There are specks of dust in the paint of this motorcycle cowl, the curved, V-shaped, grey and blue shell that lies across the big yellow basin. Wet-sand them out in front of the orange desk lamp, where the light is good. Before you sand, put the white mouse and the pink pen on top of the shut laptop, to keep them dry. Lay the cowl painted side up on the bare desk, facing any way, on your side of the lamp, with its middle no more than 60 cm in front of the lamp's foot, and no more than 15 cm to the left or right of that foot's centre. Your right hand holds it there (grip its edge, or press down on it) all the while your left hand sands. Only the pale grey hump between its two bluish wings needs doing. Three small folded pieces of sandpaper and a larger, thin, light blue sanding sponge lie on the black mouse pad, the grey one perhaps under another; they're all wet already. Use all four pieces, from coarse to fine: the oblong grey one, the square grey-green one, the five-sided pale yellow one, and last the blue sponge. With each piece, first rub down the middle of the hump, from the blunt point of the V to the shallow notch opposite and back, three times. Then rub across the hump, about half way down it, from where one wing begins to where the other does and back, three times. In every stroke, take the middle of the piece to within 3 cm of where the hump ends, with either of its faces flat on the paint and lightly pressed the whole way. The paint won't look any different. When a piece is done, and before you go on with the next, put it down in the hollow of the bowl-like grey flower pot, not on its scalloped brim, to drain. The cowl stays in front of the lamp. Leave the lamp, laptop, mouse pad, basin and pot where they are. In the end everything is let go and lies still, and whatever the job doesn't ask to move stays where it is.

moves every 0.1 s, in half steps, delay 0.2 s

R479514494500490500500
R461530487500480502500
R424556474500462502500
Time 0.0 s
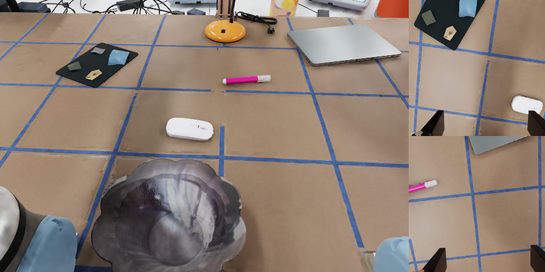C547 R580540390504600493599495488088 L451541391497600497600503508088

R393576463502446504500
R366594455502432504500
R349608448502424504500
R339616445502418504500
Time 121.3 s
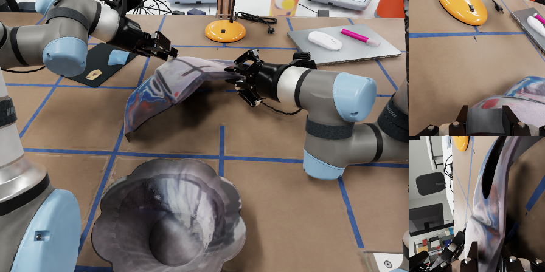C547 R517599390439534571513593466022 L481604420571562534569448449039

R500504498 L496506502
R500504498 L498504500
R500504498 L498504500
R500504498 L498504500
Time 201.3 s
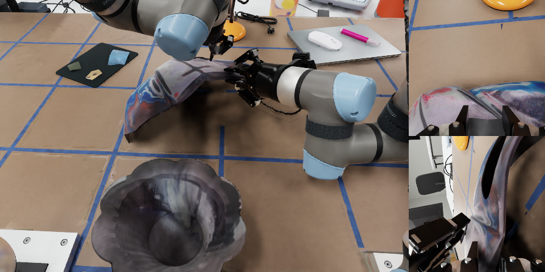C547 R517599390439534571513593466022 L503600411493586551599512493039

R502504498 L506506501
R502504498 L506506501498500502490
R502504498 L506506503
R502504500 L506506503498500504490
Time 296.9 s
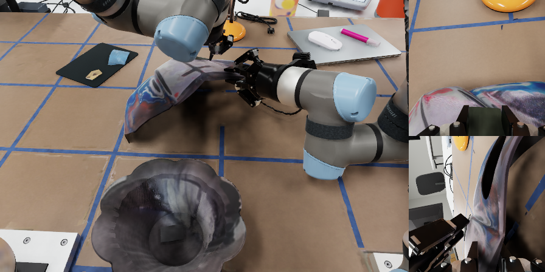C547 R517599390439534571513593466022 L503599411493585552599513493038

R500504498 L504506502
R500504498 L504506502496500502490
R502504498 L504506502
R502504498 L504506502
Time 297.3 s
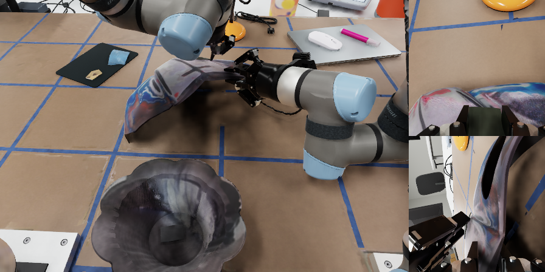C547 R517599390439534571513593466022 L503600411491586551599514493038

R502504498 L504506502496500502490
R502504498 L504504502
R500504498 L504504500
R500504498 L502504500
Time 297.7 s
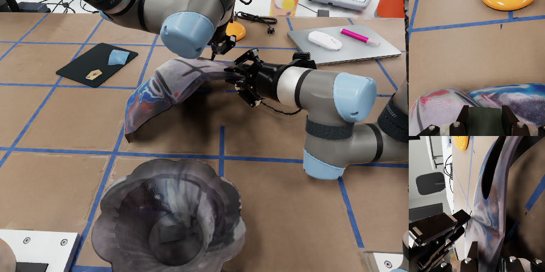C547 R517599390439534571513593466022 L504600412491586550599515493038

R500504498
R502504498
R502504498
R502504498
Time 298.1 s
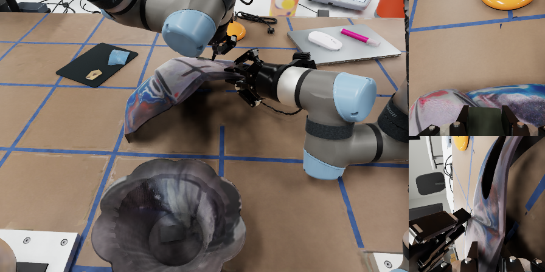C547 R517599390439534571513593466022 L504600412490586549599515493038

R502504498
R500504498
R500504498
R500504498
R502504498
R502504498
R502504498 L498500494
R502504498 L493498493502500498490
R500504498 L489494489504500496490
R500504498 L483492483507502493490
R500504498 L479490484507502491490
R502504498 L476490482509502491490
R502504498 L474490482509502489490
R502504498 L477490484507502491490
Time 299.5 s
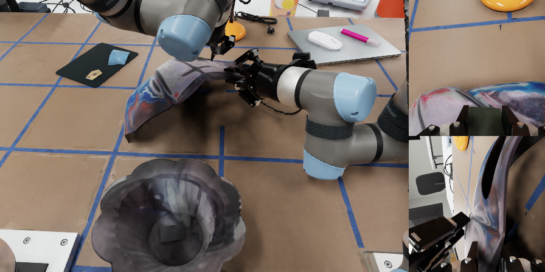C547 R517599390439534571513593466022 L503599411493585552599513493038

R502504498 L475490484509502489490
R500504498 L474490482509502489490
R500504498 L479492486507502491490
R500504498 L477492486509502489490
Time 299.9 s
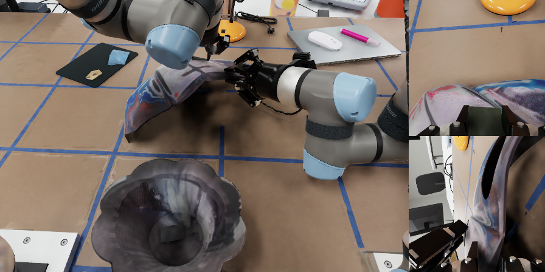C547 R517599390439534571513593466022 L501598409497584555599509492038

R502504500 L477492484509502487490
R502504498 L479494488507502489490
R502504498 L479494486509502489490
R502504498 L477494484509502489490
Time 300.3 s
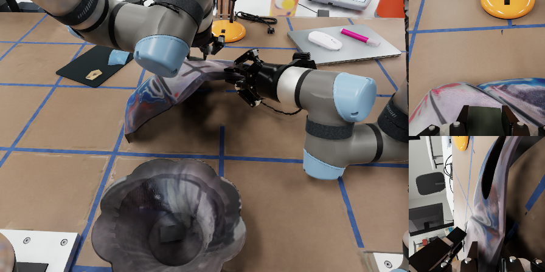C547 R517599390439534571513593466022 L499597407502581558600504491038

R502504498 L477494484511502487490
R500504498 L477494484511502485490
R500504498 L477494484511502485490
R500504498 L479494486511502485490
